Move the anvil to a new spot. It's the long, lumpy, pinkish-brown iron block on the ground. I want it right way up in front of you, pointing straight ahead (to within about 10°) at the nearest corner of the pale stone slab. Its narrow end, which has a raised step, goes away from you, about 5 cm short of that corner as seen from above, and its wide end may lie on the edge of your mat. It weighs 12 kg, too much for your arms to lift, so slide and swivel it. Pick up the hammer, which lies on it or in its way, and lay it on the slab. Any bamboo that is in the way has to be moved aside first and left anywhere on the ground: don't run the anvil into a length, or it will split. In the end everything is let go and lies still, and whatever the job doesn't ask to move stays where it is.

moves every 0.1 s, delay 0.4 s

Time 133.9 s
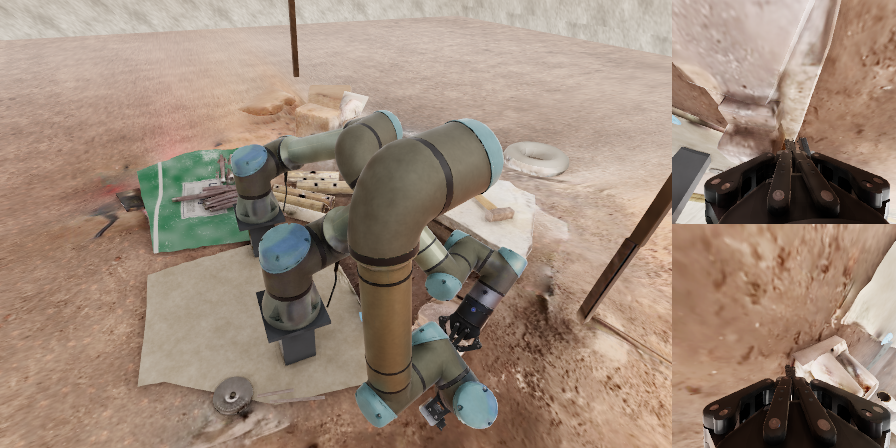C537 R568722371508582557438459566000 L571712383449576459572511431000

R497506502501499500500 L498502502501498499500
R496505503 L497501503
R497502502 L498499502
R498499502 L499497501
R499499501 L499498501
R499498501 L498497501
R498498502 L499497501
R497498503500501501500 L498497502499501501500
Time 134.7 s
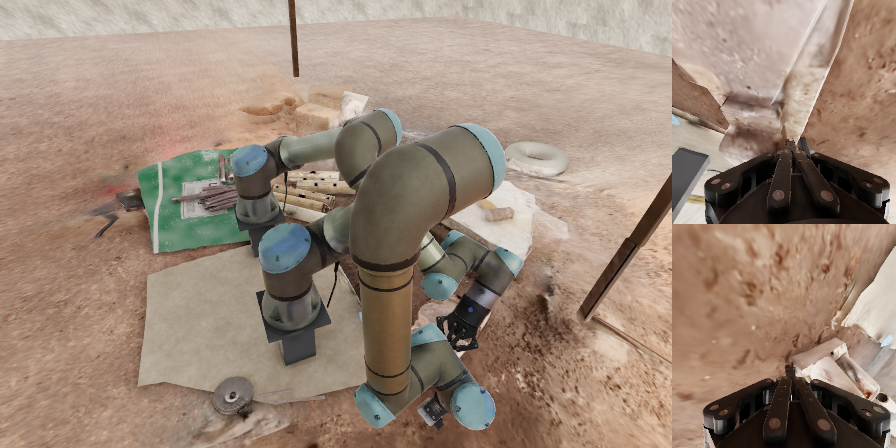C537 R567723372507581558437458565000 L570713383451577459573511432000

R496498504 L497498503
R494498505500502501500 L495497504499502502500
R493498506 L495499504
R493498506 L495499504500502501500
R494498505500501501500 L496499503500502501500
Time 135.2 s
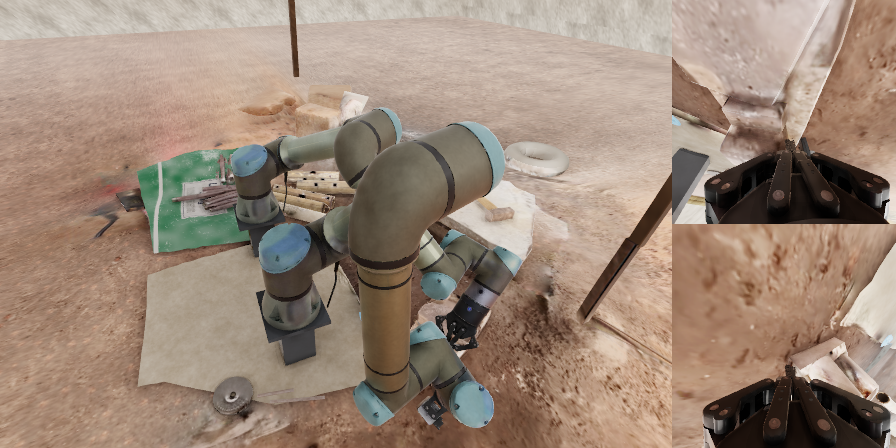C537 R567723373507581558437459566000 L570712384451577459572510432000

R495499504 L497500503
R496500503 L498500502
R497500502
R498500502
R498500502
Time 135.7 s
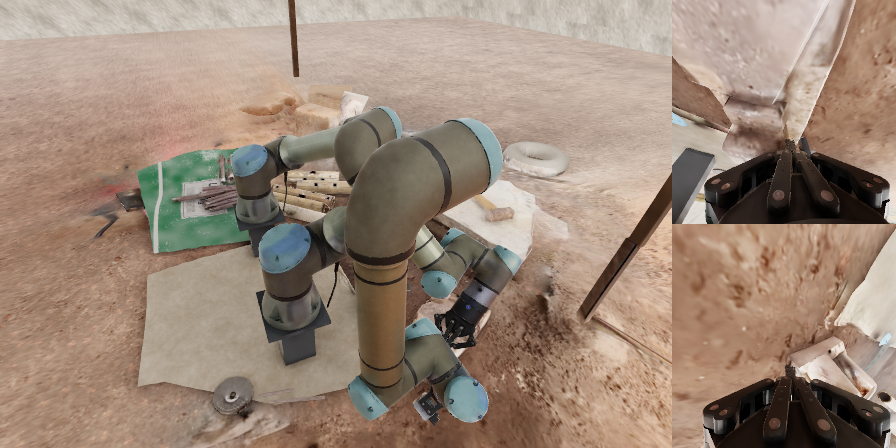C537 R565722374508582557439459568000 L568712385449576459570510430000

R497500502
R497500502
R497500502
R498500502
R498500502
R497500502
R497500502
R497500502
R497500503 L498500502
R497499504 L498499503
R495499505501501501500 L496499504
R494498506 L496499505500502501500
R493498506501502500500 L495500505
R494498506500502500500 L495500505500503501500
R493499507500503500500 L495501505
R493499507 L495500505501502501500
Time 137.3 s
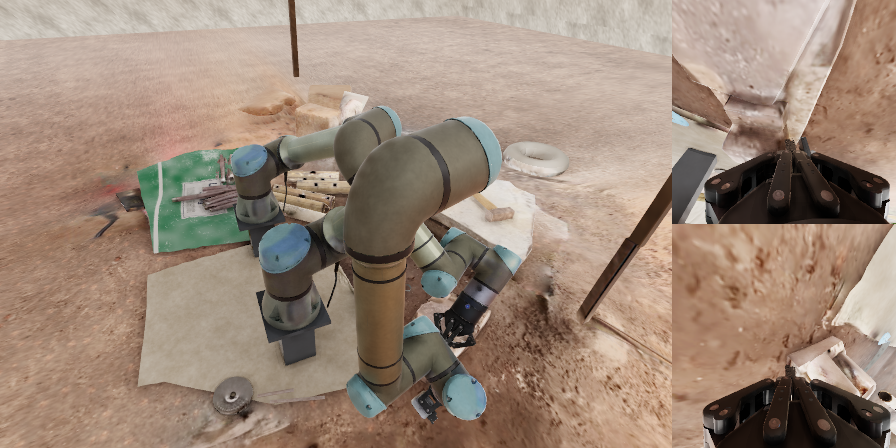C537 R565722374509582557440459568000 L568712385448575460570510429000

R500500500500500500500 L500500500500500500500
R500500500500500500500 L500500500
R505501495 L506500494
R503501497 L504499495
R504501496 L504499496
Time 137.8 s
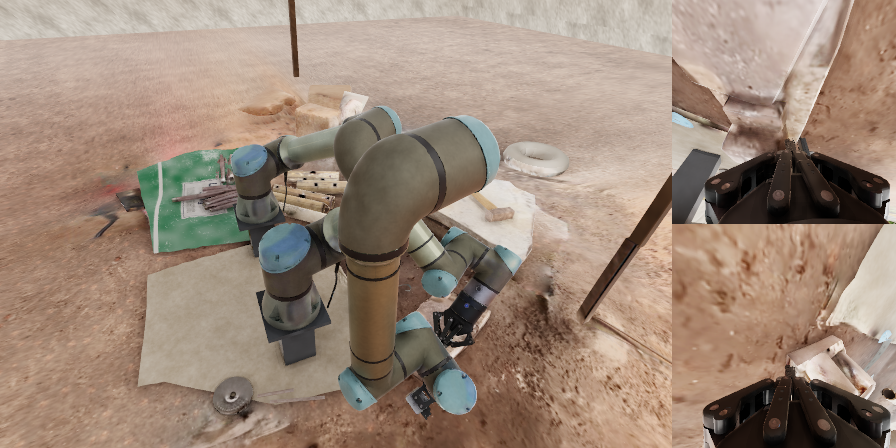C537 R563721376511582556441460571000 L567712387447575461568511427000

L501500498
R501500498 L502499498
hold
hold
hold
